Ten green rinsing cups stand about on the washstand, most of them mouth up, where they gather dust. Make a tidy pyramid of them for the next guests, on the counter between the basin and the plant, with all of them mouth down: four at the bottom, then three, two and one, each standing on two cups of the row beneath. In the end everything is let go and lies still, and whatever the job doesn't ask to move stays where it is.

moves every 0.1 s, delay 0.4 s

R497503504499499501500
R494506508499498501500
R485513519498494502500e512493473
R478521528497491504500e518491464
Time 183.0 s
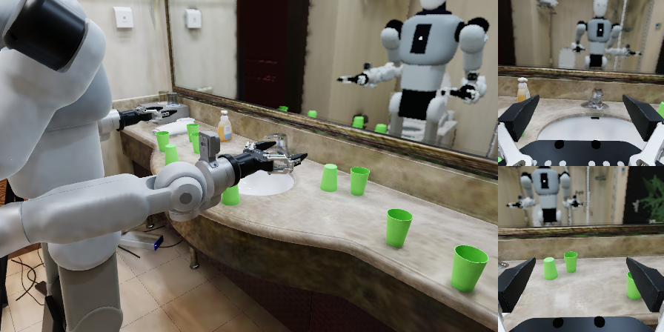C522 R527564439577494564564503423103e385575355 L439565539576494564436507577103e303565438

R468531539494488505500
R463536545493487506500
R461537548493486506500e529499476
R462536548493485505500e540501473
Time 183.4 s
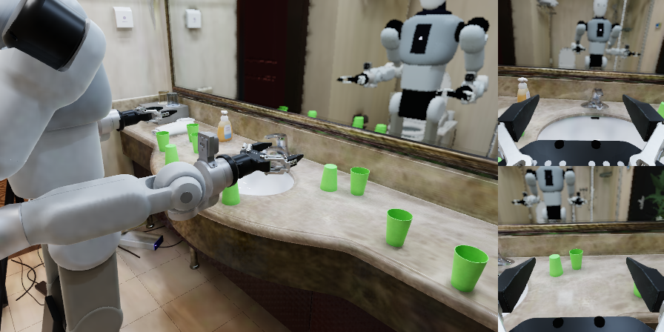C522 R522568446572498569569503428103e388574350 L439565539576494564436507577103e303565438

R460536550492484504500
R462536549493485504500
R462533549493485504500e537512502
R463534548492486504500e541513504
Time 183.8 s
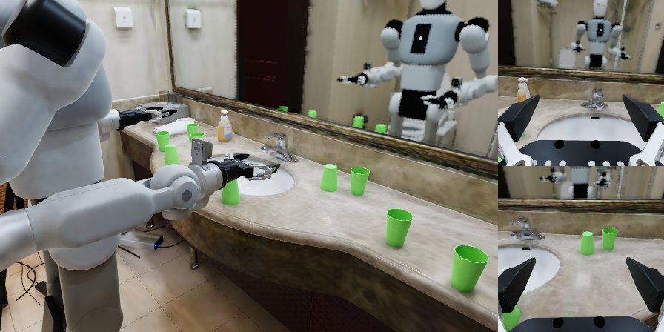C522 R508583464558511581581502441103e397573342 L439565539576494564436507577103e303565438

R468528542494488502500
R474523536495489501500
R483516524496493501500
R490509515498496500500
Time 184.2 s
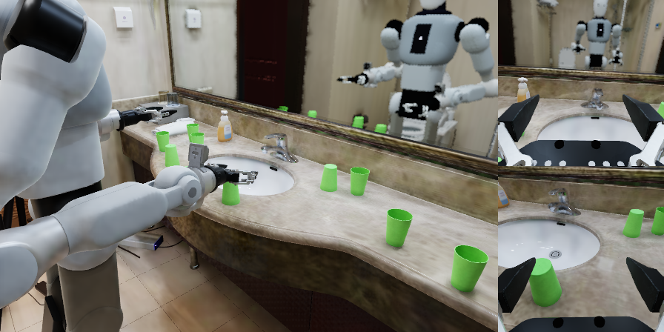C522 R492598483540524589591502458103e409577341 L439565539576494564436507577103e303565438

R495504507e512501500
R498502503e510500498
hold
hold
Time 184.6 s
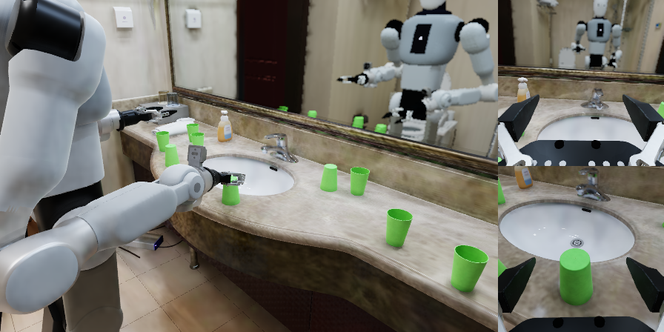C522 R485605493530529591595502468103e417580344 L439565539576494564436507577103e303565438

hold
hold
hold
hold
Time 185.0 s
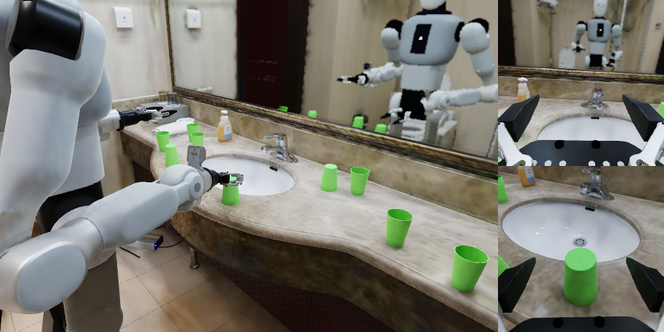C522 R484606494530529591595501469103e419581345 L439565539576494564436507577103e303565438

R501505504
R503510508
R505522515500500500492
R507530520500500500492
R505528516499500501490e516507514
R504519511500500500494e516504507
R501508506500499499460
R500505502499500500460
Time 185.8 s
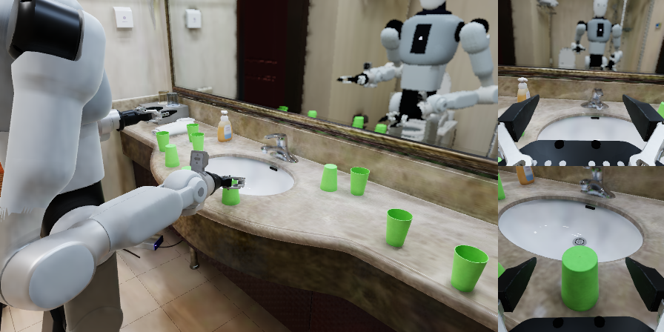C522 R486613499529529591595502469098e422583348 L439565539576494564436507577103e303565438

R500501500500500500460
R500500500500500500475e504499498
R500500500500500501487
R499500500500500500491
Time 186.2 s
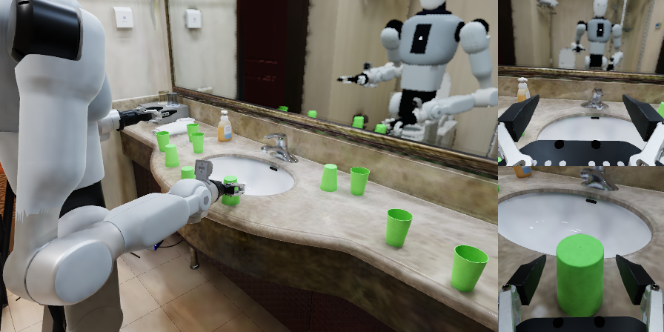C522 R487618501529530591595501469064e426584351 L439565539576494564436507577103e303565438

R499500500500500500491
R499500500500500500491
R499495497 L499504505498500503500
R500490494 L498508509496500506500
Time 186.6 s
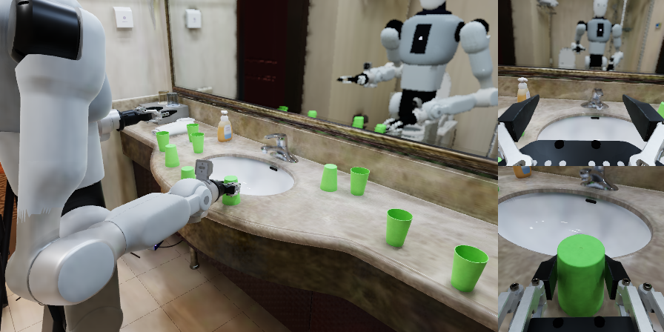C522 R487618501529529591595502469049e426584351 L439565539576494564436507577103e303565438

R513484485500502500490 L494517521494499511500e488503535
R527480477500504500490 L491527530491498514500e489506544
R545483472500506499490 L486536538492498514500
R557487470500507499490 L481544543493497511500
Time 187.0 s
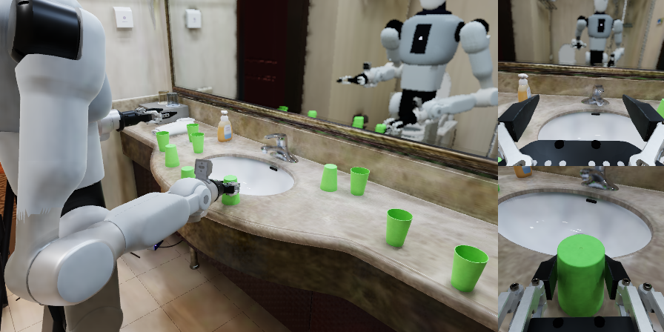C522 R486617501529530591595502469049e427584349 L438568540577500564436507576103e302566442

R565493469500509499490 L476554546495495509500
R568495471500510499490 L474556545497494507500
R567496471500511499490 L477552539498495505500
R568494470500512499490 L479545534499496503500
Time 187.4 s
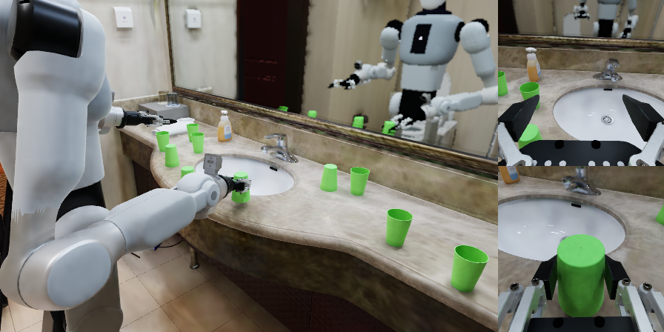C522 R501611491535530589593502462049e429582346 L433583554573522565433504574103e301568454

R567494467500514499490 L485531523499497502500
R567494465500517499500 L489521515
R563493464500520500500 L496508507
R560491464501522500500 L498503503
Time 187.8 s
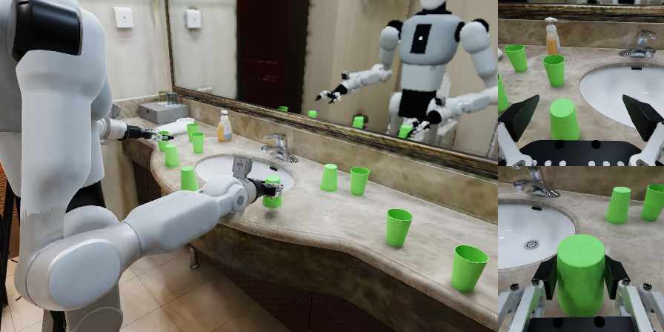C522 R527609479548529583586502449043e433582346 L424603570567529569428501569103e302571459

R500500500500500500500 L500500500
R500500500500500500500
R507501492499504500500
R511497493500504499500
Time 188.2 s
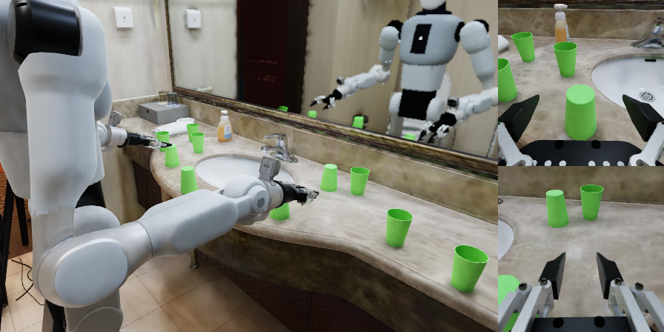C522 R552607464568530567569501428039e434583350 L422608573565530570427501568103e303572460

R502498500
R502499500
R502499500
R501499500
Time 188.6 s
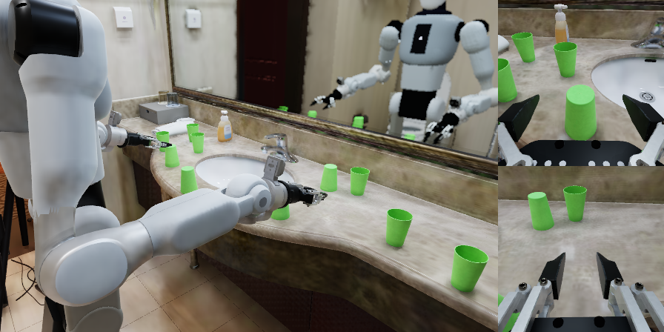C522 R552608464568530567570501428039e434584351 L422608574565530570427501568103e303572460

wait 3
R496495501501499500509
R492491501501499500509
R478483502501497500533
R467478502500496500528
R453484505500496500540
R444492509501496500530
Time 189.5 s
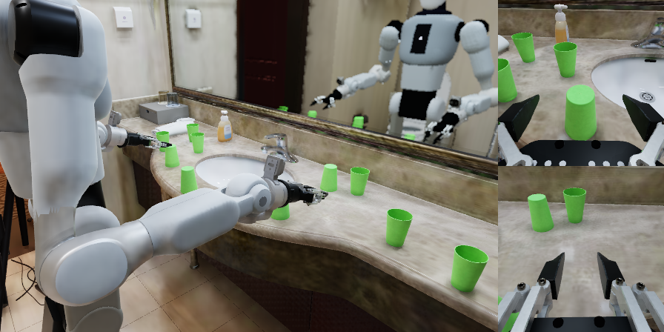C522 R551606464568529567570501429046e432584350 L422608574565530570427501568103e303572460

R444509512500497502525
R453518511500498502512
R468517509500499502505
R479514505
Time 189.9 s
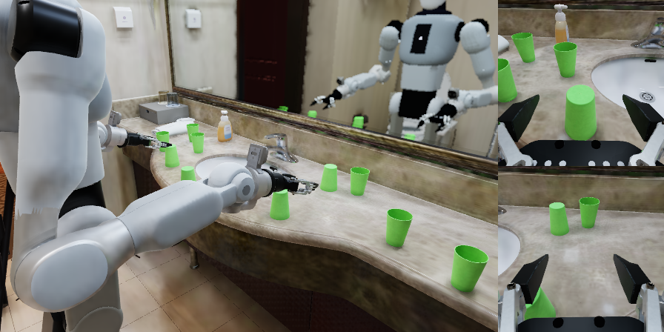C522 R535599467565528570573501432091e426582346 L422608574565530570427501568103e303572460

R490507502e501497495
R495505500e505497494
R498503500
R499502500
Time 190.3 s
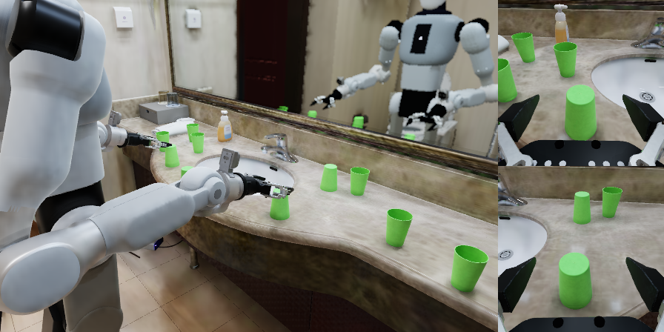C522 R523604470564529571574502433103e418581345 L422608574565530570427501568103e303572460

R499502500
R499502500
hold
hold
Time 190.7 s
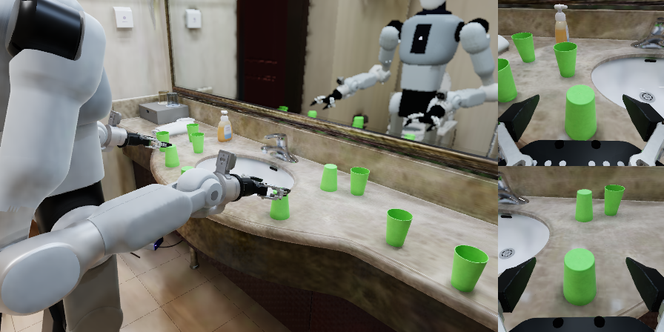C522 R521605470564529571574502433103e419581344 L422608574565530570427501568103e304572461

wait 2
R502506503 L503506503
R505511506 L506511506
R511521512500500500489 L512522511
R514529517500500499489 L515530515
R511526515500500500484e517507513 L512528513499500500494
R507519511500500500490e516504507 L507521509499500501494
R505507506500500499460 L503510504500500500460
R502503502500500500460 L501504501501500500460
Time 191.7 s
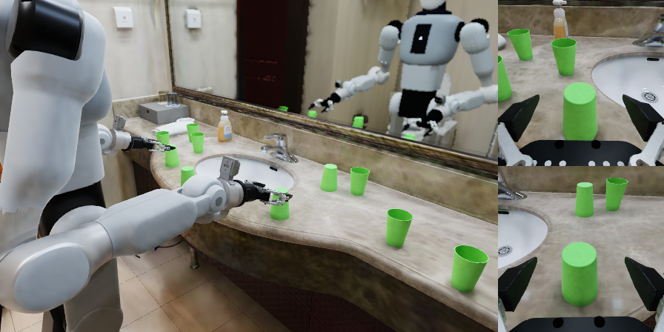C522 R525613474564530571574502433095e422582347 L426615577565530570427501568103e307575464

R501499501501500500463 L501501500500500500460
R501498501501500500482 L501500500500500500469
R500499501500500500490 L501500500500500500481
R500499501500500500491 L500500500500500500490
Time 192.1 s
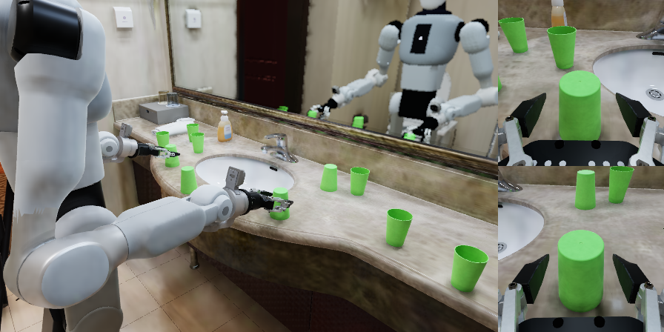C522 R527618476564530571574502433058e426584350 L428621580565530570427501568069e311578466

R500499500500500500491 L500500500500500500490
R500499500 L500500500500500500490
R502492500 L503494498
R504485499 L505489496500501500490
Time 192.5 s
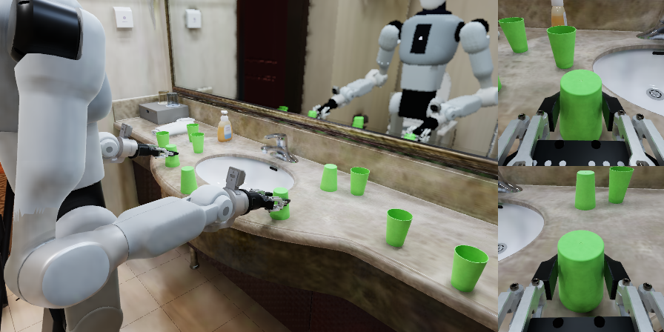C522 R527618476564530571574502433050e426584350 L428621580565530570427501568049e311578466

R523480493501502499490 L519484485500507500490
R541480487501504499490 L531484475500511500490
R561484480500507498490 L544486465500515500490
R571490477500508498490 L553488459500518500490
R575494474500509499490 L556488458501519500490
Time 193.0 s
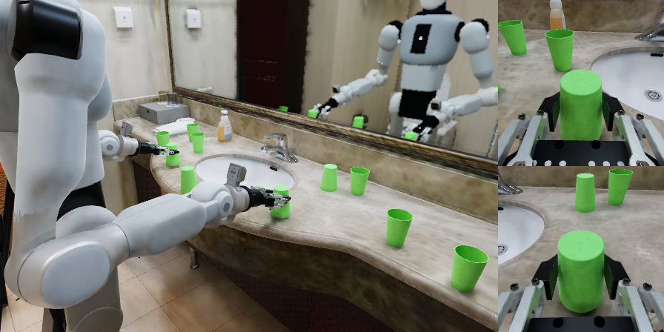C522 R529614476564530571573503432049e428584350 L431618577567530567429501570049e311578468

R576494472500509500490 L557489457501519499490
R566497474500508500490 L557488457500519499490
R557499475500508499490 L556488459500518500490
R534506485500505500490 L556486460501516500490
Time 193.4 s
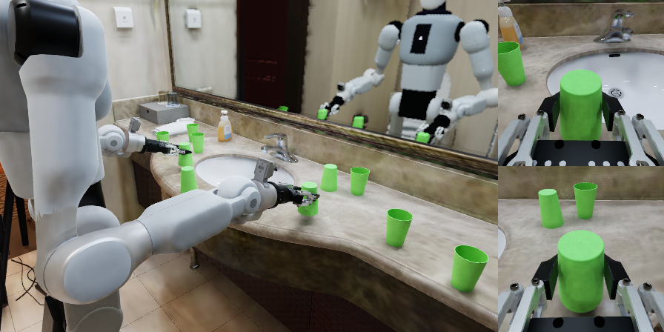C522 R554611467571529564566502425049e437585353 L451613560581531549448501585049e312578475

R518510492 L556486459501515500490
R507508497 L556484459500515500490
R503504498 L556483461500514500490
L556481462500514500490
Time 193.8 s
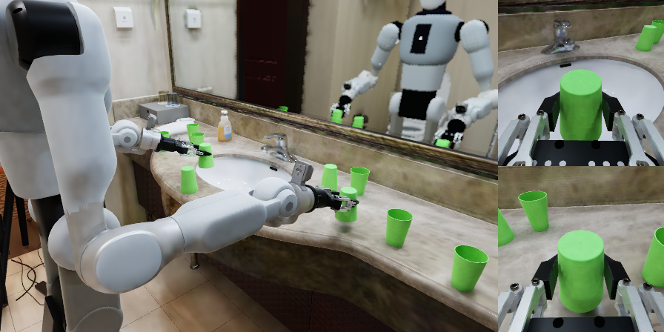C522 R576611458577529557559502419049e446585358 L473608542591530527471501596049e320581485

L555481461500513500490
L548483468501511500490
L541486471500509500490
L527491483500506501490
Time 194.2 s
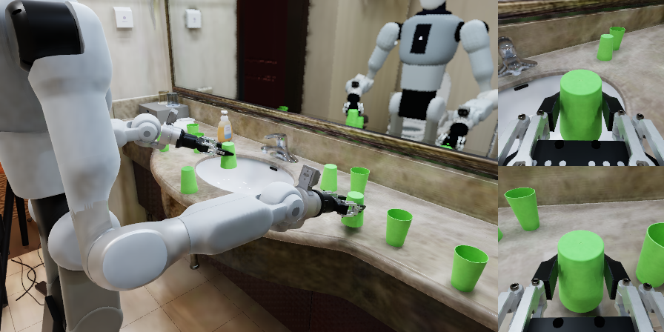C522 R577613457577529556558503419049e447585359 L496602524595530507492502600049e335585493

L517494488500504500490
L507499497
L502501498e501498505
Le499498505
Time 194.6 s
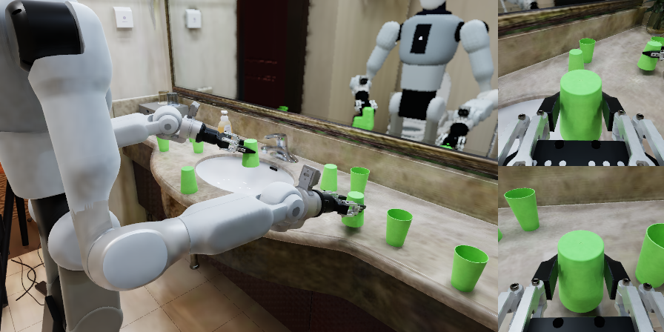C522 R577613457577529556558502419049e447585359 L512596511595530495505501600049e350586499

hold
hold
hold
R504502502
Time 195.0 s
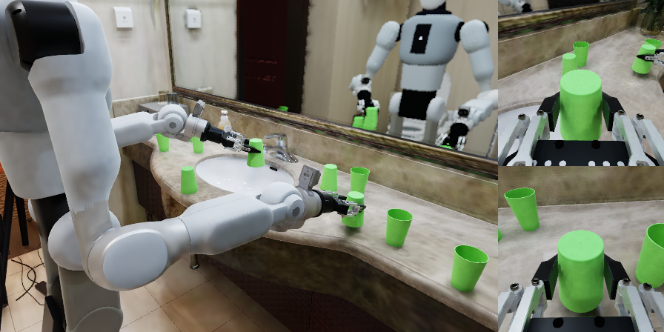C522 R577613457577529557558502419049e447585359 L514595510595530494506501600049e353586500

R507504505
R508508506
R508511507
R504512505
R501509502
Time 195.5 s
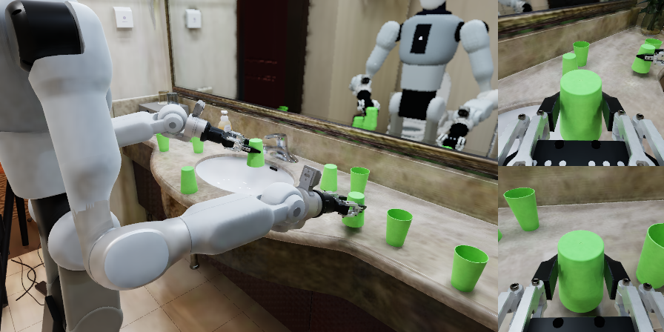C522 R579614458577529557558503419049e448585360 L514596510595530494506501600049e352586500

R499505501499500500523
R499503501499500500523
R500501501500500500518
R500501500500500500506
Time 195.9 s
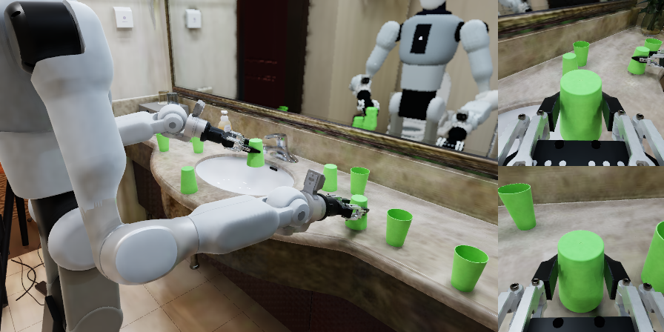C522 R581617460577529557559503419049e450585362 L514595511595530494506501600049e352586500

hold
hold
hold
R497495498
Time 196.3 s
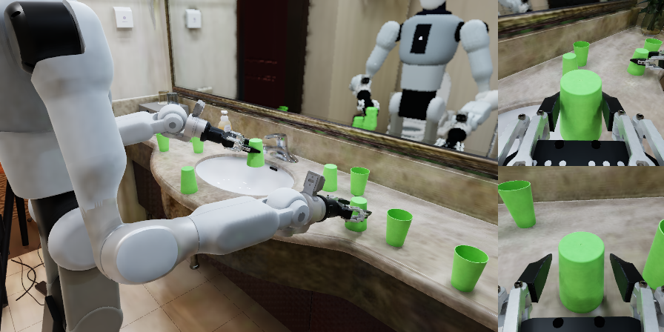C522 R581618460577529557559502419071e450585362 L514595511595530494506501600049e352586501

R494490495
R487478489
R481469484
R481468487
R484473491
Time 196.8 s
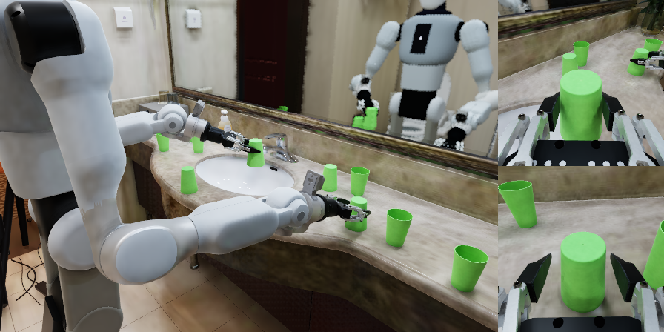C522 R579616460577530557559502419071e449585361 L514596511595530494506501600049e352586501

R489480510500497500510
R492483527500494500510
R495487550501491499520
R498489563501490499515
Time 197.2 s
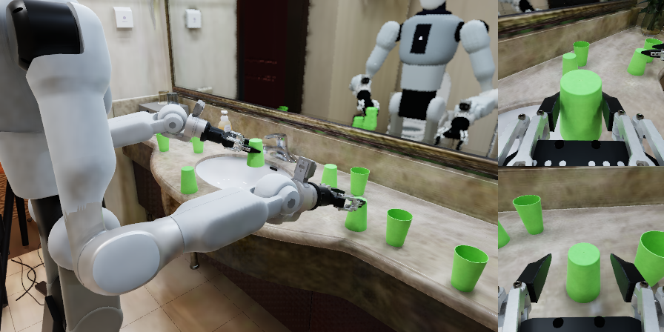C522 R572605456577530557559502419071e446584356 L514595511595530494506501600049e352586501

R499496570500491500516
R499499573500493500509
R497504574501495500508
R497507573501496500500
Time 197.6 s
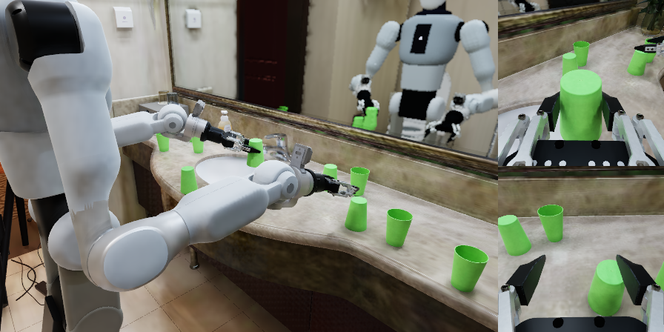C522 R570601472570530564567502426091e450584361 L514595511595530494506501600049e352586501

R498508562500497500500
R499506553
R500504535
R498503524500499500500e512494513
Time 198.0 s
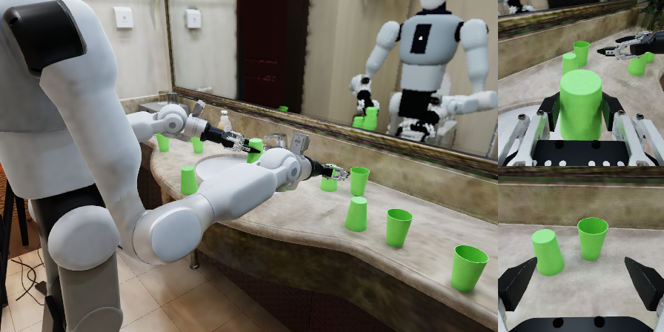C522 R569603500565530570573502431102e459585378 L514595511595530494506501600049e352586501

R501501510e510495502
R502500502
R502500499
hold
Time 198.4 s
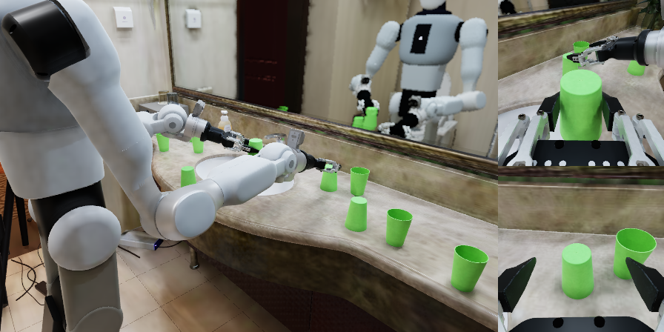C522 R569605516564529571574503432103e463584390 L514595511595530494506501600049e352586501

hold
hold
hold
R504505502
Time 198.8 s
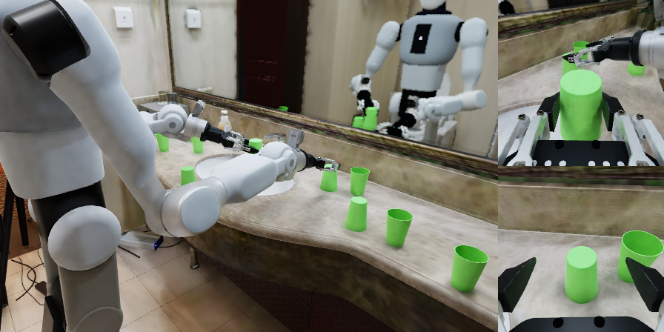C522 R569605516564530571574502433103e465583391 L514595511595530494506501600049e352586501

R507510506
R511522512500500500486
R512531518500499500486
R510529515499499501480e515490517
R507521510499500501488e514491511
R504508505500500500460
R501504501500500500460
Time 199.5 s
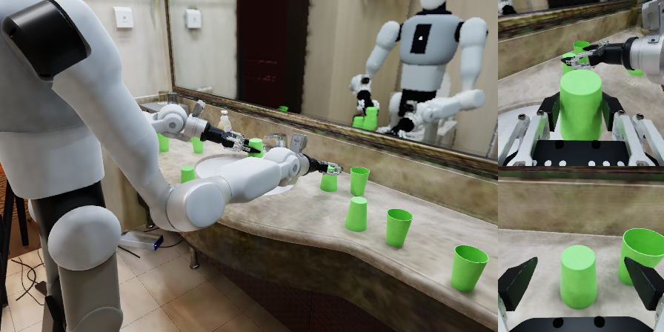C522 R573613520564529571574502433092e468581395 L514595511595530494506501600049e352586501

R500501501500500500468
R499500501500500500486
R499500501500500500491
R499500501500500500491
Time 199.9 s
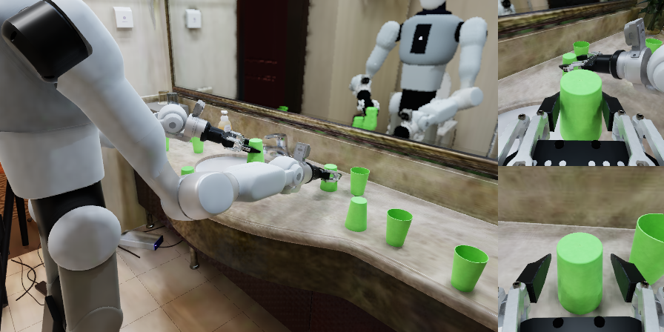C522 R575618522564529571574502433054e471579399 L514595511595530494506501600049e352586501

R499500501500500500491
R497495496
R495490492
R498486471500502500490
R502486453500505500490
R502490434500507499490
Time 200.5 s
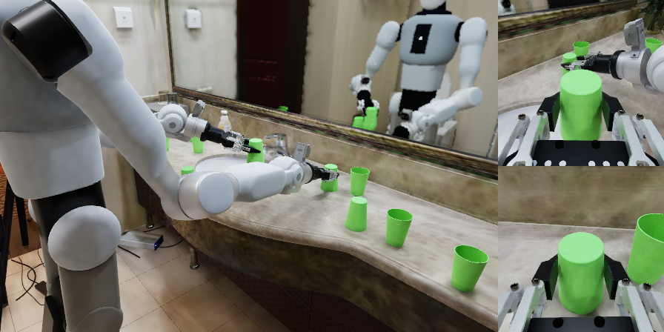C522 R575617523564529571574502433049e470580397 L514595511595530494506501600049e352586501

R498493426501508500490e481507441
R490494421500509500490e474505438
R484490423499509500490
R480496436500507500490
